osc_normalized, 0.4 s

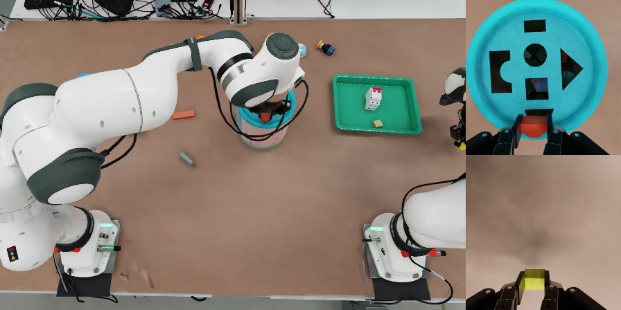R 331 -826 54, -47 -16 -87, 34 -94 -1, 28. L 350 -81 225, 10 0 -99, -9 -100 -1, 34. Camera -98 3 1024, 36 2 -93, 1 -100 -2

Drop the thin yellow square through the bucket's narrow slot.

[0.000, -0.004, 0.052, 0.000, 0.000, 0.000, 1.00, 0.000, -0.002, -0.002, 0.000, 0.000, 0.000, 1.00]
